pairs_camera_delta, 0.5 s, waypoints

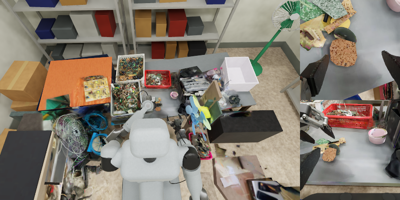R 199 131 1348, -15 -66 73, 99 -14 9, 100. L 75 57 1488, 32 6 95, 94 -17 -30, 72. Camera 1408, -1 -51 -86

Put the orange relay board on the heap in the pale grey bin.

L: position x=+4 y=+25 z=+69 rotation rx=-5.0 ry=-0.4 rz=+1.2 grip=-1
